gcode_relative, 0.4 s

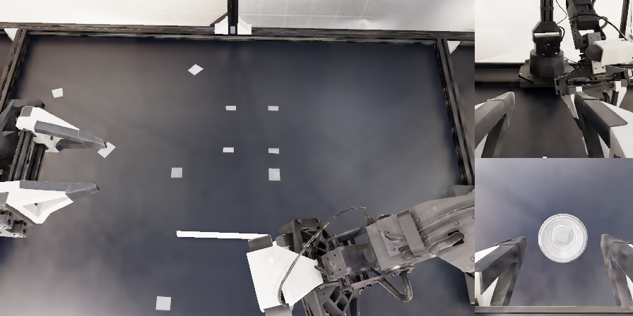R -99 -87 83, -12 42 -90, 96 26 -1, 58. L 3 135 264, 0 -100 8, -100 0 0, 47. Camera -196 -31 697, 44 1 -90, 3 -100 0

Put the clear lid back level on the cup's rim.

M2
